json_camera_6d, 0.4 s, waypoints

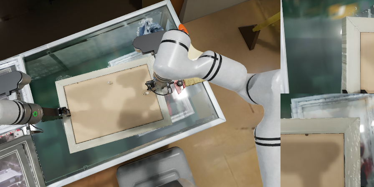R 62 -22 742, -1 19 98, 96 -27 6, 25. L -256 72 722, 22 13 97, 94 -30 -17, 25. Camera 755, 0 -20 -98
{"right": {"position": [0.062, -0.022, 0.742], "rotation": [-0.278, -0.943, 0.184, 0.961, -0.271, 0.064], "gripper": 0.025}, "left": {"position": [-0.256, 0.072, 0.722], "rotation": [-0.266, -0.945, 0.188, 0.938, -0.299, -0.175], "gripper": 0.025}}

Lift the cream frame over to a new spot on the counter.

{"right": {"position": [0.061, -0.021, 0.742], "rotation": [-0.278, -0.943, 0.184, 0.961, -0.271, 0.064], "gripper": 0.020}, "left": {"position": [-0.255, 0.072, 0.721], "rotation": [-0.274, -0.943, 0.189, 0.936, -0.307, -0.173], "gripper": 0.042}}
